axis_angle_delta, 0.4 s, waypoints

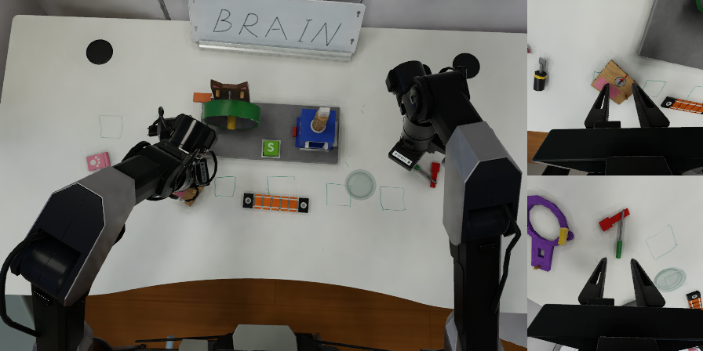R 401 -278 47, -15 -21 -97, -79 61 -1, 44. L 343 176 46, 15 5 -99, 18 -98 -2, 42. Camera 195 14 951, 17 1 -99, 3 -100 0

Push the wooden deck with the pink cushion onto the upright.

right rotation: -0.87 -0.19 0.45 0.1; gripper: 4.5
left position: -1.3 0.7 0.2; rotation: -0.11 -0.51 -0.85 27.4; gripper: 9.7
